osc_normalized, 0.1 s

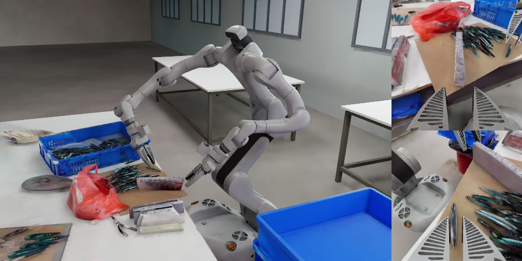R 477 -94 48, -29 46 -84, 85 53 -1, 27. L 377 189 49, 64 -30 -71, -42 -91 0, 61. Base. Camera 1010 1639 895, -40 -85 -34, -91 42 0

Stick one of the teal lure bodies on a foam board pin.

[0.008, 0.007, 0.001, 0.006, -0.006, -0.002, 0.53, 0.013, 0.005, -0.002, 0.004, -0.005, 0.002, -0.04, 0.000, 0.000, 0.000]
